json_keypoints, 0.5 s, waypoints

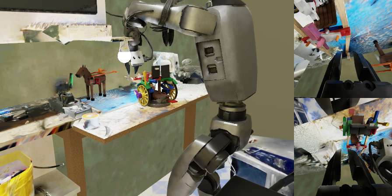R 233 -41 234, -3 -1 -100, 27 96 -2, 14. L 360 41 115, 25 -21 -95, 51 86 -6, 23. Camera -363 749 302, 64 -71 -29, -74 -67 0
{"right": {"points": [235.6, -39.0, 354.3, 228.1, -56.9, 234.7, 237.1, -24.4, 234.0]}, "left": {"points": [330.2, 66.2, 228.5, 370.8, 59.3, 113.8, 348.7, 22.0, 116.4]}}

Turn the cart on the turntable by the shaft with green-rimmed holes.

{"right": {"points": [235.5, -39.0, 354.4, 228.1, -57.0, 234.8, 237.1, -24.5, 234.1]}, "left": {"points": [332.5, 55.3, 231.6, 377.7, 52.5, 118.3, 355.3, 14.9, 118.8]}}
